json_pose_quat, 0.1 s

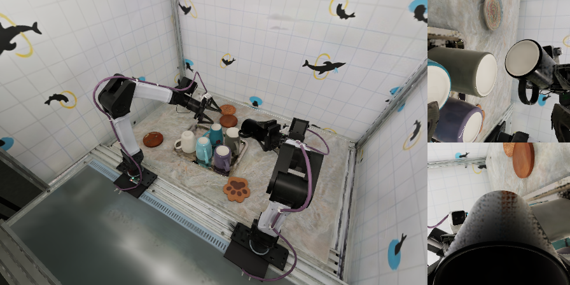R 377 -128 182, 37 86 -34, -22 -28 -94, 80. L 370 94 180, 27 -87 -41, 4 -41 91, 92. Camera -249 -264 783, 58 34 -74, 51 -86 0
{"right": {"position": [0.377, -0.128, 0.182], "rotation": [0.566, -0.794, 0.203, -0.091], "gripper": 0.080}, "left": {"position": [0.370, 0.094, 0.180], "rotation": [0.534, 0.834, 0.090, 0.104], "gripper": 0.092}}

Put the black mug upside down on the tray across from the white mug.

{"right": {"position": [0.374, -0.064, 0.232], "rotation": [0.670, -0.736, 0.087, -0.034], "gripper": 0.064}, "left": {"position": [0.372, 0.085, 0.230], "rotation": [0.684, 0.727, 0.033, 0.046]}}
